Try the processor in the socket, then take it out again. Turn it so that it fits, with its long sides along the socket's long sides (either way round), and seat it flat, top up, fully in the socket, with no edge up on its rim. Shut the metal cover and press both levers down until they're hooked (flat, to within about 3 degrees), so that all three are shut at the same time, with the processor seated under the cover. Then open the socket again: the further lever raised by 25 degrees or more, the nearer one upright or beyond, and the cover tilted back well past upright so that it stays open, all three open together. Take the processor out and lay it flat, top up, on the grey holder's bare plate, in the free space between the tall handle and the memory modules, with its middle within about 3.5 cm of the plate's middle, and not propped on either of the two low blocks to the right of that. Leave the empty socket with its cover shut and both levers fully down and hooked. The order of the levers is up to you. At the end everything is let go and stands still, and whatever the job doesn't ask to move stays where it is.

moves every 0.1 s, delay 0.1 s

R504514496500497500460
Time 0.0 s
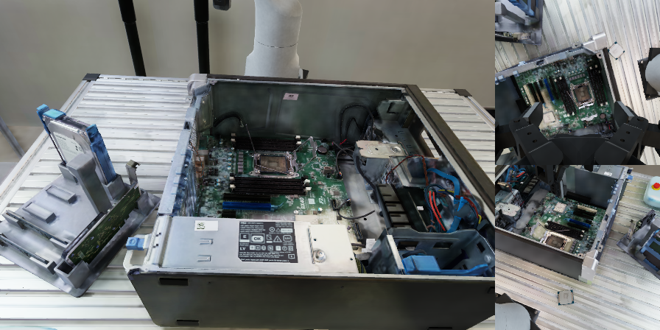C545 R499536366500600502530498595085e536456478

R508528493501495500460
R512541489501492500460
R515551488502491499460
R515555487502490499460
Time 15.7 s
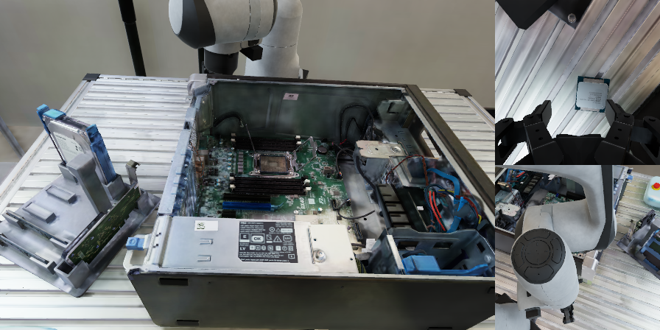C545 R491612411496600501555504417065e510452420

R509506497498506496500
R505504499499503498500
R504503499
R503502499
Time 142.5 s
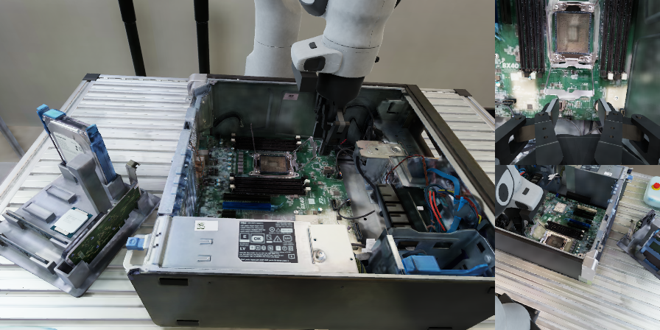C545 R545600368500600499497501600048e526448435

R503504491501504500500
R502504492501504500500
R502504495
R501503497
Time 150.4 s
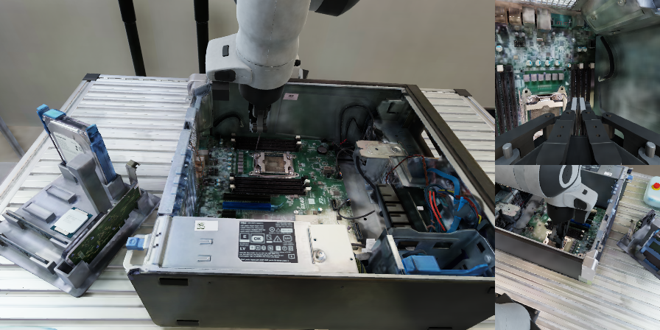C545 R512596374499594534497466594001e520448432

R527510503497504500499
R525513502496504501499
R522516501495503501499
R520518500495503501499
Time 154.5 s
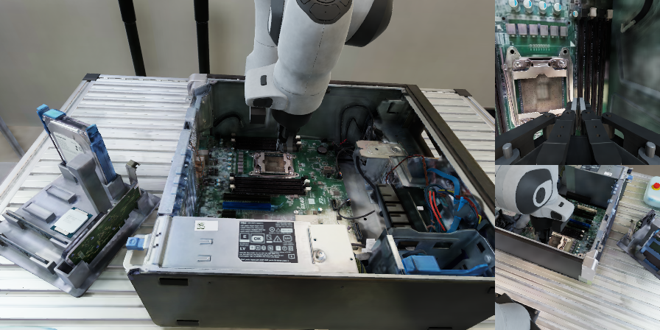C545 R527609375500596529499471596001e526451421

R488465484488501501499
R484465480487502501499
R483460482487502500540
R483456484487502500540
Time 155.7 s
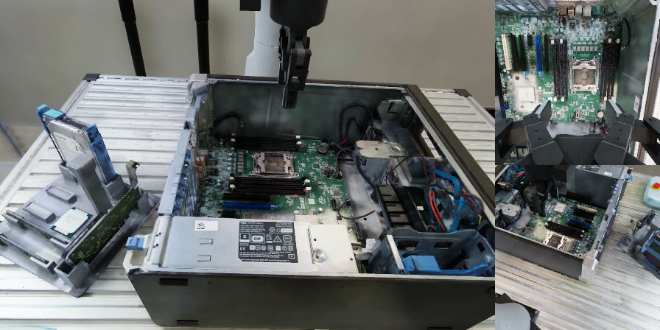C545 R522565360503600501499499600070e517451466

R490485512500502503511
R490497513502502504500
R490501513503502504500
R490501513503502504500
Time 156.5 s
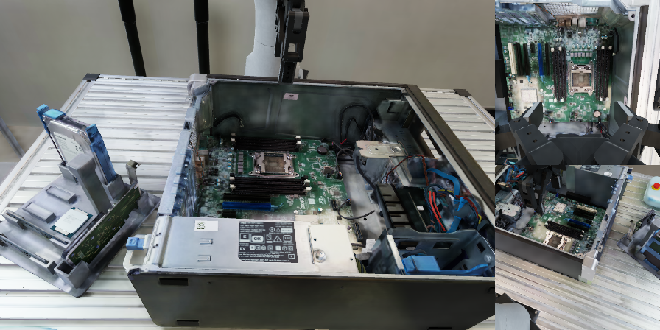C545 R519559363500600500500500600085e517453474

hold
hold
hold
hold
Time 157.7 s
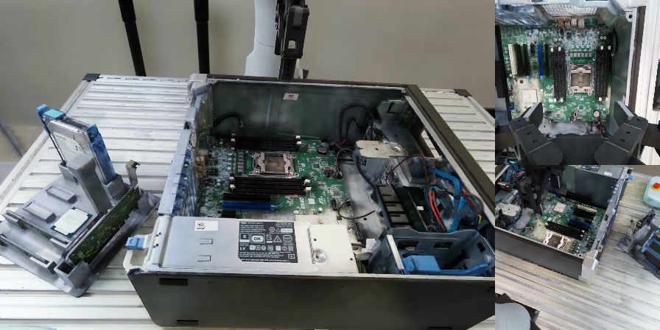C545 R519559363500600500500500600085e517454476

hold
hold
hold
hold
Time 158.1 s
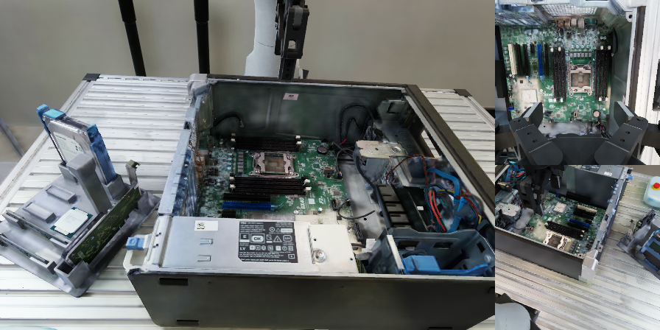C545 R519559363500600500500500600085e517454476

done
